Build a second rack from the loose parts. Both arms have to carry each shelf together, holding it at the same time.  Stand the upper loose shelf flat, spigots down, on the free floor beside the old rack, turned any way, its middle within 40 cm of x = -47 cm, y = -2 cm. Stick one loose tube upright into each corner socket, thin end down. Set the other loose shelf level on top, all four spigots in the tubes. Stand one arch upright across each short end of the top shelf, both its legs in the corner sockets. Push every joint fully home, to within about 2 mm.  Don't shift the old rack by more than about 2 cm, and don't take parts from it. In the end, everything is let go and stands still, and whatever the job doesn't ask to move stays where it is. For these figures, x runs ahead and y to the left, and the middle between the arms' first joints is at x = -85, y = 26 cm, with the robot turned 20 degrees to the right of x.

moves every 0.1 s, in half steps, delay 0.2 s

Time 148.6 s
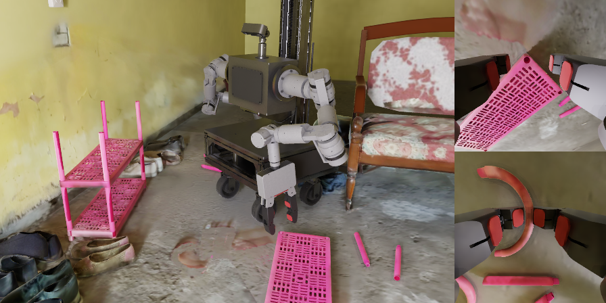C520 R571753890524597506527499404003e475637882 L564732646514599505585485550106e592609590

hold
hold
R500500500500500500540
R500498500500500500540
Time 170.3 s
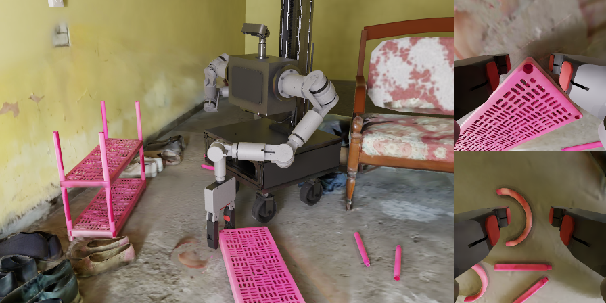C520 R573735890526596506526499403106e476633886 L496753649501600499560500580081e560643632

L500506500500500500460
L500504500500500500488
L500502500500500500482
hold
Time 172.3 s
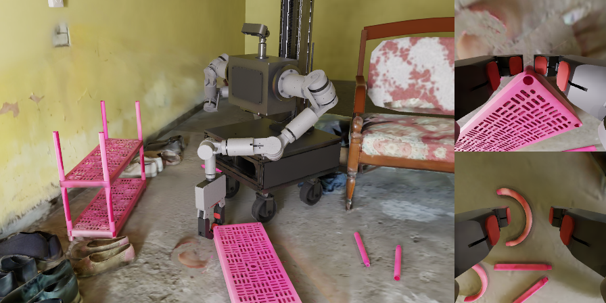C520 R573735890526596506526499403106e476633886 L485753655501600499557500582003e549637640

L475496517e473474512
L475496517
L475498519
L474498521500498500498
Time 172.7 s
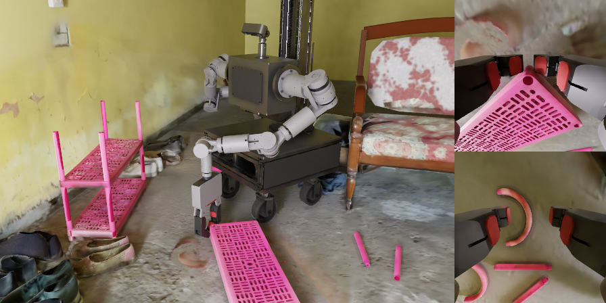C520 R573735890526596506526499403106e476633886 L481753658501600499556500583003e544633644

L474498521
L477496518
L477496518501498503498
L477498520501498504498
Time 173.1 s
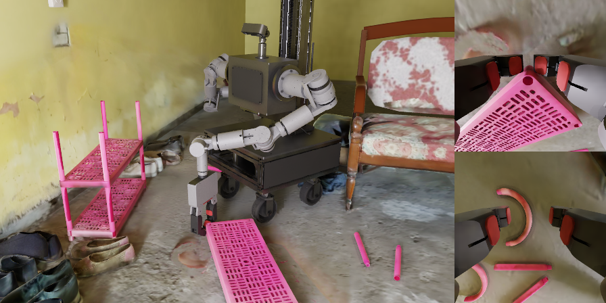C520 R573735890526596506526499403106e476633886 L476753662502600499555500584003e540629649

L476498522500498506498
L479498518
L480498517501500504498
L476496522
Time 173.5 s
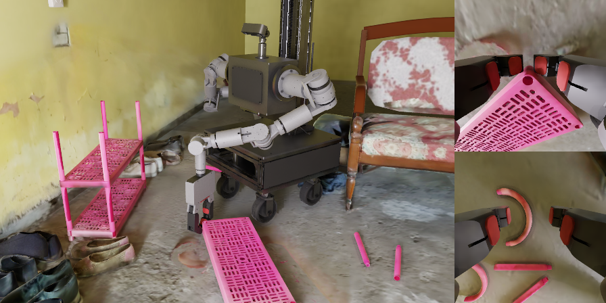C520 R573735890526596506526499403106e476633886 L471752666498600499554502584003e538627652

L477498520501498504498
L479496520503498505498
L481498521503500505498
L481498521501500504498
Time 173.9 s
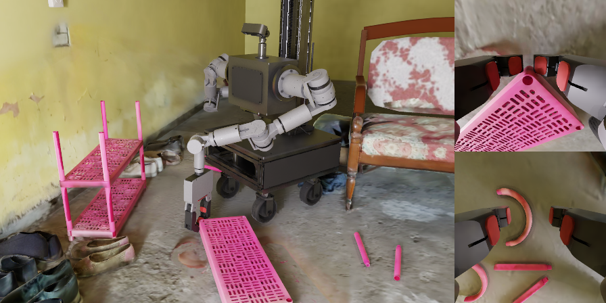C520 R573735890526596506526499403106e476633886 L467752669496600499553503585003e536624653

L480498523501498504498
L477498524501498504498
L482498517501498504498
L483496520503500505498
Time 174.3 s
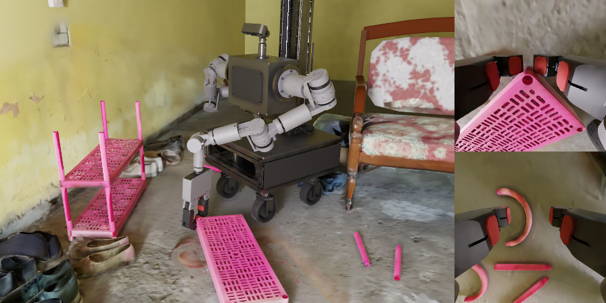C520 R573735890526596506526499403106e476633886 L463752673492600500553504585003e535622654

L482498522
L480498523501500504498
L481498521
L489502513501500503540
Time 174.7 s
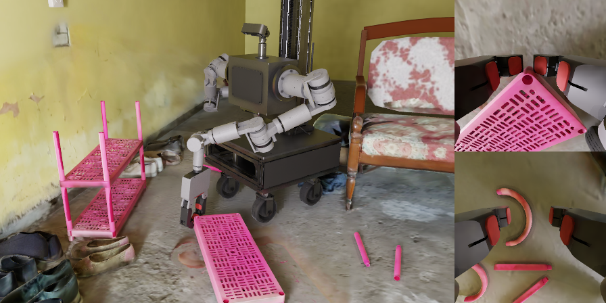C520 R573735890526596506526499403106e476633886 L460751677489599501552505585003e534621655

L496506507502498501540
L499506502500500500540
L500506500500500500540
L499500502500500500540
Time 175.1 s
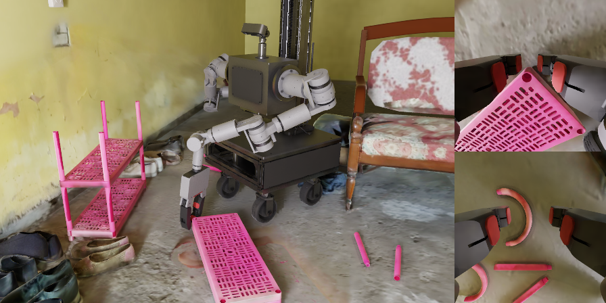C520 R573735890526596506526499403106e476633886 L458752680487599501553506585053e533619657

L499496502500500500528
L500484500500500500513
L500472500
L499450497
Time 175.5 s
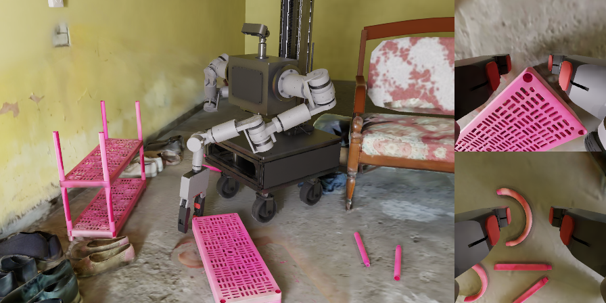C520 R573735890526596506526499403106e476633886 L458752680487599501552506585105e533618656

L496434499501500496500
L496458499
L498486499
hold
